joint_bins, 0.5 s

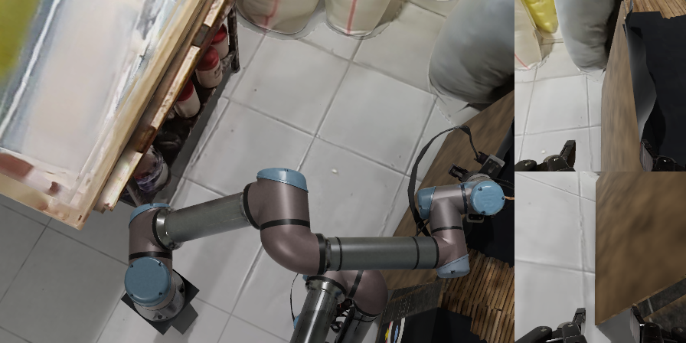R joints 106 16 103 -254 -114 172, 436 -148 131, 73 -21 -65, 8 -92 39, 50. L joints 41 -35 43 -114 -61 130, 783 -208 682, 51 14 -85, 12 -99 -9, 70. Camera -40 -90 2234, 28 22 -93, 62 -79 0

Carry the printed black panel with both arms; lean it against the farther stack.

128 128 128 128 128 128 146 128 128 128 128 128 128 205
